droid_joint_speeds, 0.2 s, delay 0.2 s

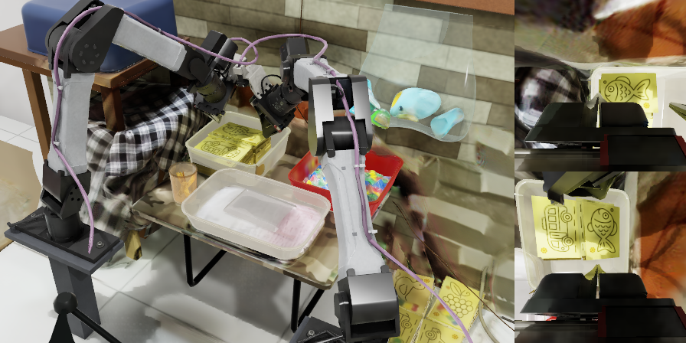R joints 37 142 130 -43 -28 -48, 443 97 81, 13 68 -72, 98 0 17, 0. L joints -16 105 69 -11 -18 -7, 454 231 82, 71 13 -69, 4 -99 -14, 0. Camera -569 -419 721, 74 39 -55, 48 -88 1

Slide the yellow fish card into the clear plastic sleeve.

[0.01, 0.05, 0.02, 0.02, 0.00, 0.00, 1.00, 0.00, 0.00, 0.00, 0.01, 0.00, 0.00, 1.00]
